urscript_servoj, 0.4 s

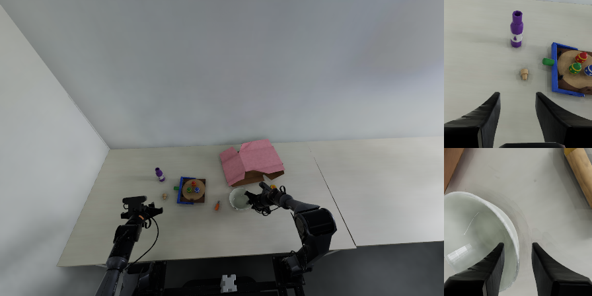R joints 13 99 -40 47 25 2, 296 -179 46, 24 35 -91, -51 -75 -42, 30. L joints 1 48 -26 6 26 -8, 248 325 190, 70 7 -71, 10 -100 -1, 40. Camera -76 10 987, 64 -4 -77, -4 -100 2
servoj([0.2196, 1.7278, -0.6906, 0.8243, 0.4347, 0.0383]) # right
rq_move(178) # right
servoj([0.0205, 0.8457, -0.4455, 0.1038, 0.4541, -0.1390]) # left
rq_move(153) # left

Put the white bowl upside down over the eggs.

servoj([0.2226, 1.7305, -0.6906, 0.8261, 0.4305, 0.0367]) # right
rq_move(255) # right
rq_move(154) # left
